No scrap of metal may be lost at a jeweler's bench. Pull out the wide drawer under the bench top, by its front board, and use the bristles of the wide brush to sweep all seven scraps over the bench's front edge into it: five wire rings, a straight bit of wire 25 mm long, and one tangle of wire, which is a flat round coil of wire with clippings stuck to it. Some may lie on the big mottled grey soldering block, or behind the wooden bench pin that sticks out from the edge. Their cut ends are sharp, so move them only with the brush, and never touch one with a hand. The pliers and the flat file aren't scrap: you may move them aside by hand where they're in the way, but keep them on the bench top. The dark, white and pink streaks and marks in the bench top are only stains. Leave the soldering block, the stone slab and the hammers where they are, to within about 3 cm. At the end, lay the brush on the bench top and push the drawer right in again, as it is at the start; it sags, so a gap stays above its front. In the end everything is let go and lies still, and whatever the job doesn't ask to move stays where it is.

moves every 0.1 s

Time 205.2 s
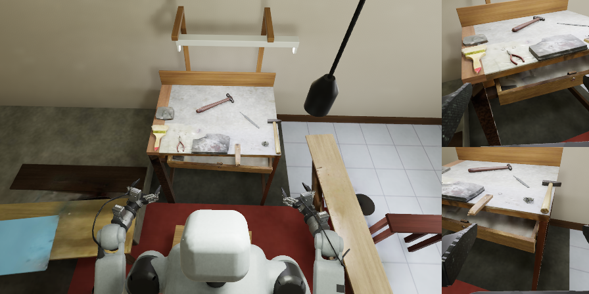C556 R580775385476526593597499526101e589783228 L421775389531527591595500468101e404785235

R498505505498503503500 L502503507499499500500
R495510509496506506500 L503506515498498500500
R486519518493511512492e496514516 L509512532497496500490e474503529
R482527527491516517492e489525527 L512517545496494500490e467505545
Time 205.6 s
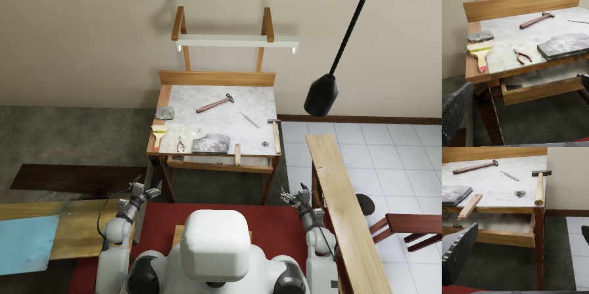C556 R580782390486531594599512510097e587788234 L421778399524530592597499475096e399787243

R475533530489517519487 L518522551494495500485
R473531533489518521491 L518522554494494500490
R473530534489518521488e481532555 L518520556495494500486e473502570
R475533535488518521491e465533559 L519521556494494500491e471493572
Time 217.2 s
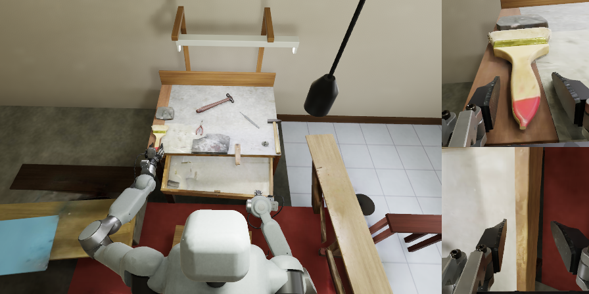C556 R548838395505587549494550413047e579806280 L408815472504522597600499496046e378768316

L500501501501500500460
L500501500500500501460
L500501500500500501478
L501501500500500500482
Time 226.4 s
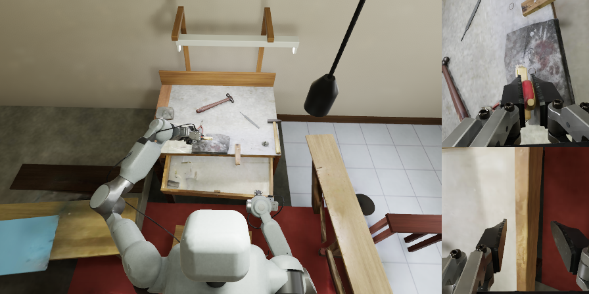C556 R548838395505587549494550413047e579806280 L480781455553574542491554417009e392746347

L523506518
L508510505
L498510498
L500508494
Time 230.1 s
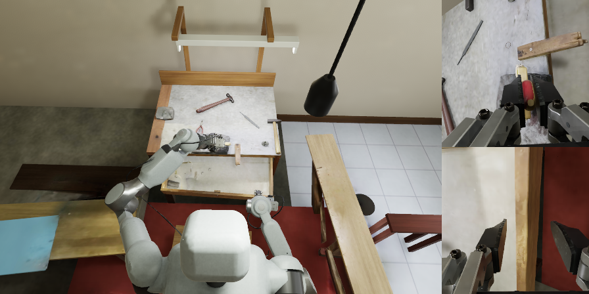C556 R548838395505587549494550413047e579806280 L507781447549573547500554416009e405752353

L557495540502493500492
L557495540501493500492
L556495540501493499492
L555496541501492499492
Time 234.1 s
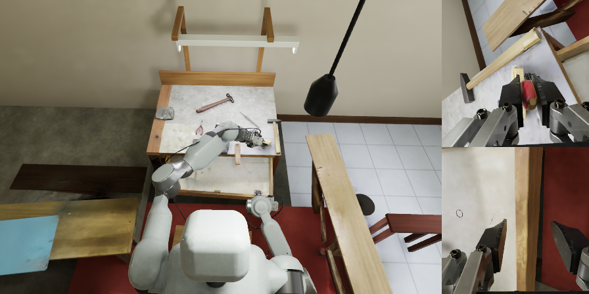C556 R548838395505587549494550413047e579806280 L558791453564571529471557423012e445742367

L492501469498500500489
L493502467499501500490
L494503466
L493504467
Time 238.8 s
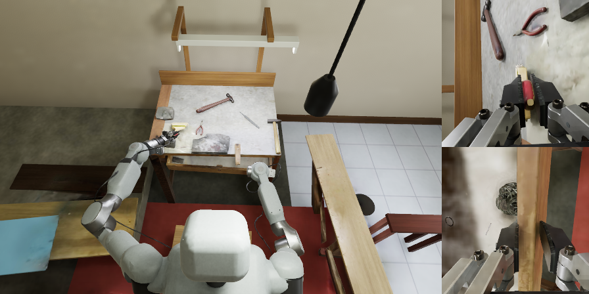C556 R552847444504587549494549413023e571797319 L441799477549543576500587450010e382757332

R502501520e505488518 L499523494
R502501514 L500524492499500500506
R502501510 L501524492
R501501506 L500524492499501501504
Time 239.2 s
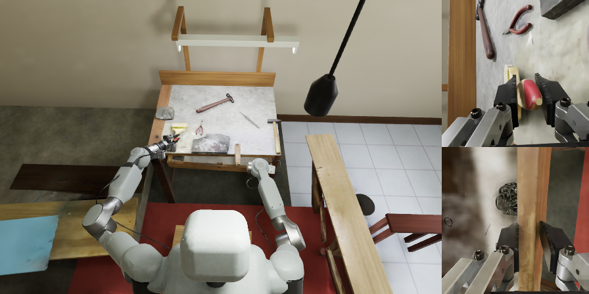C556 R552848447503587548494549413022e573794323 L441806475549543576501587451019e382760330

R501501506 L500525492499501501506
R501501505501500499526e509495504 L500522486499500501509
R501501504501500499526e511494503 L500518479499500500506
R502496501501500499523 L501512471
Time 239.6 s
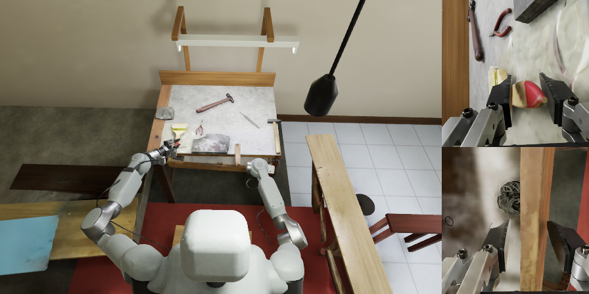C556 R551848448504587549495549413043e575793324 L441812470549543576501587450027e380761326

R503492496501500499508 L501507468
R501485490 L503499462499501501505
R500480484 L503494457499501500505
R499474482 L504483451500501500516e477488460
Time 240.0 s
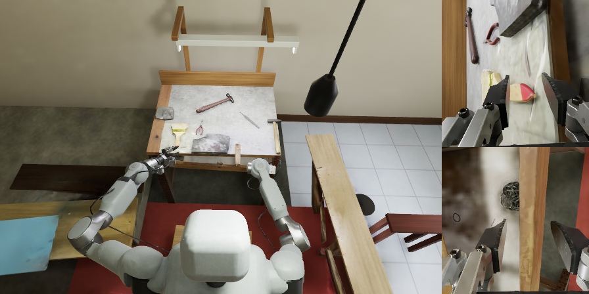C556 R552842445505587549495550413047e577793322 L440811457549544576501586450032e372758317

R498473480 L505477447500501500514e476482457
R498479468 L506478459500501500514
R497485456 L505487472500501501508
R496494461 L504496485
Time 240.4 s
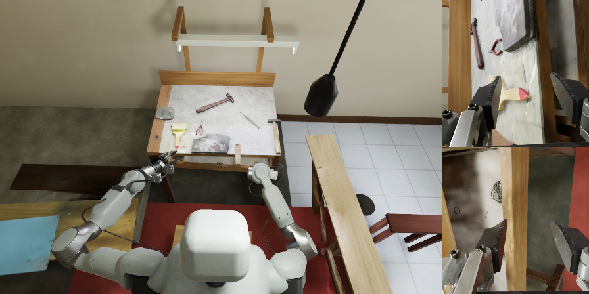C556 R551833431505587550495550414047e584795315 L441803441549543576500587450049e365752304

R495496474 L501500494
R498499487 L499502498
R499501494 L498502499
R500502498 L499502499
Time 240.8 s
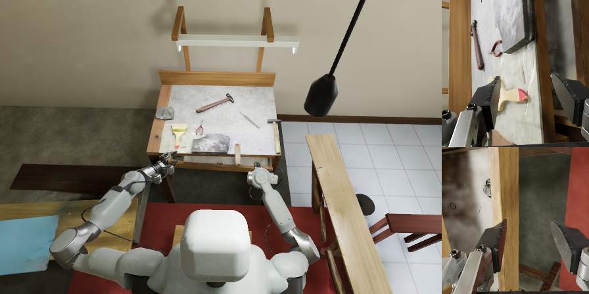C556 R550832427504586550495550414047e585796311 L441803441549543575500587450050e364751303

R500502498 L499502499
R500502498 L499502499
R499501499
hold
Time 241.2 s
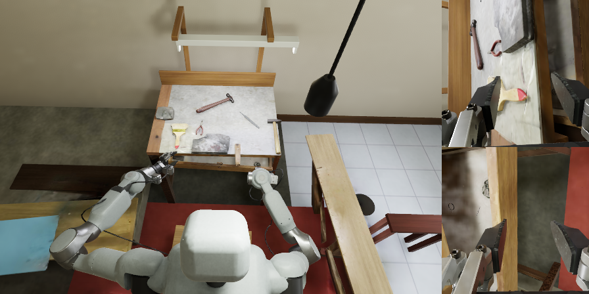C556 R550833426505587550495550414047e586795311 L441803440549544575500587450050e364751303

hold
hold
hold
hold
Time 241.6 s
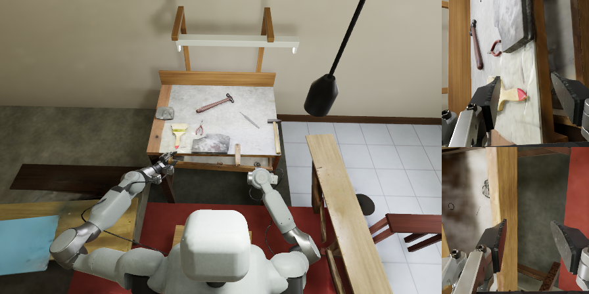C556 R550833426505587550495550414047e586795311 L441803440549544575500587450050e364751303

hold
hold
hold
hold
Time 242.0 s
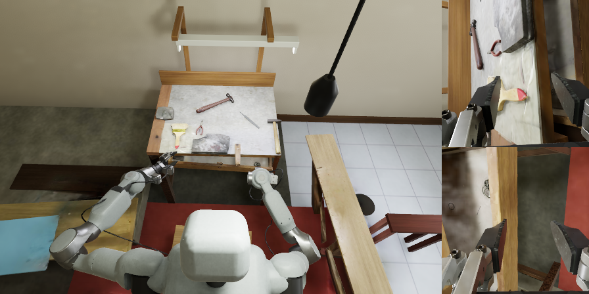C556 R550832426505587550495550414047e586795311 L441803440549544575500586450050e364751303

hold
hold
hold
hold
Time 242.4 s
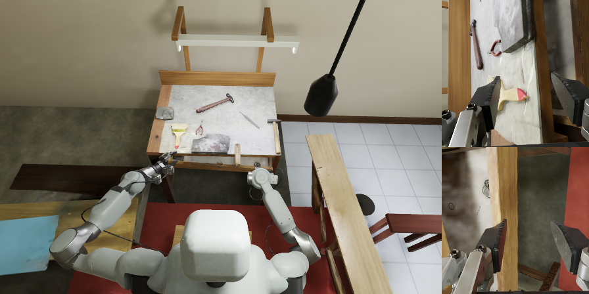C556 R550832426505586550495550414047e586795311 L441803440549544575500586450050e364751303

done
